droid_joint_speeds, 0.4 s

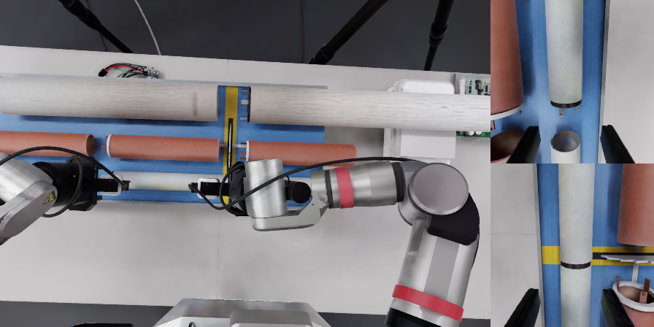R joints -88 -41 85 -115 111 -65 98, 240 12 212, -3 19 -98, 100 1 -3, 59. L joints -47 99 -66 -116 -87 -44 -28, 235 350 208, -3 -19 -98, -100 -2 4, 59. Camera 309 23 1095, -1 -2 -100, 5 -100 2

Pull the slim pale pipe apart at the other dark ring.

[0.03, -0.12, 0.01, -0.09, 0.02, 0.03, -0.03, 0.31, -0.05, -0.07, 0.01, -0.11, -0.17, -0.05, -0.25, 0.30]
